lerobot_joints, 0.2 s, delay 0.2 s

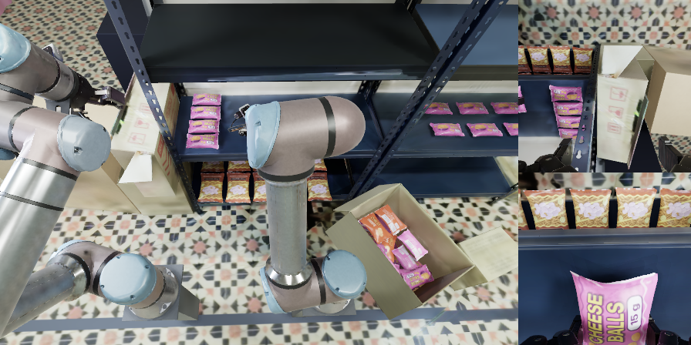R joints 99 -60 117 -175 -94 9, 614 -59 585, 48 0 -88, 0 100 0, 63. L joints 72 -127 112 -103 -81 -16, 374 336 993, 50 1 -87, -3 100 -1, 88. Camera -147 -35 1507, 53 -3 -85, -3 -100 2
{"right_j1.pos": 99.0, "right_j2.pos": -59.5, "right_j3.pos": 117.1, "right_j4.pos": -175.4, "right_j5.pos": -93.9, "right_j6.pos": 8.7, "right_grip.pos": 72, "left_j1.pos": 72.2, "left_j2.pos": -126.9, "left_j3.pos": 112.0, "left_j4.pos": -103.1, "left_j5.pos": -80.6, "left_j6.pos": -16.3, "left_grip.pos": 100}

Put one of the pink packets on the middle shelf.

{"right_j1.pos": 98.9, "right_j2.pos": -59.1, "right_j3.pos": 117.1, "right_j4.pos": -175.9, "right_j5.pos": -93.8, "right_j6.pos": 8.6, "right_grip.pos": 72, "left_j1.pos": 72.2, "left_j2.pos": -126.9, "left_j3.pos": 112.0, "left_j4.pos": -103.1, "left_j5.pos": -80.6, "left_j6.pos": -16.3, "left_grip.pos": 100}
